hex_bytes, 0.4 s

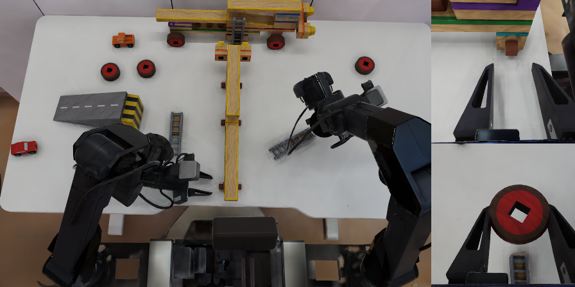R 325 829 360, 55 71 43, 43 20 -88, 51. L -17 927 202, 86 51 -4, -2 -5 -100, 38. Camera 954, 0 95 32, 100 0 0

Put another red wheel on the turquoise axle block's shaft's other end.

800800800800800800E678287FC8AA7FA7FF7F79D6
